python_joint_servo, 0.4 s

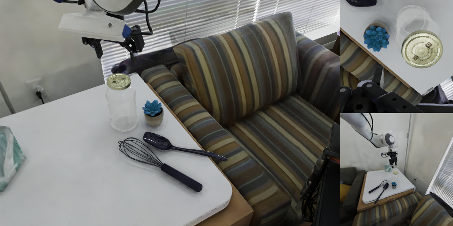R joints -8 48 12 -68 -21 116 86, 767 -36 252, 3 -17 -99, 98 21 0, 88. Camera 352 489 683, 33 -65 -69, -89 -45 0
arm.servo_j([-0.137, 0.840, 0.210, -1.192, -0.366, 2.027, 1.500])
arm.gripper.move(0.088)

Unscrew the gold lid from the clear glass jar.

arm.servo_j([-0.126, 0.985, 0.195, -1.092, -0.379, 2.074, 1.498])
